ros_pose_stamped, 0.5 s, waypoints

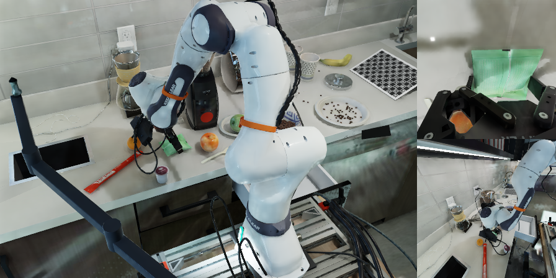R 512 85 2, 2 -35 -94, 100 3 0, 88. Camera -576 432 966, 71 -31 -64, -41 -91 0
pose: {position: {x: 0.5117, y: 0.0851, z: 0.0017}, orientation: {x: 0.684, y: 0.708, z: -0.121, w: 0.127}}
gripper: {position: 0.0875}

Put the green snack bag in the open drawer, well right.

pose: {position: {x: 0.5168, y: 0.0818, z: 0.0025}, orientation: {x: 0.685, y: 0.719, z: -0.080, w: 0.084}}
gripper: {position: 0.0877}
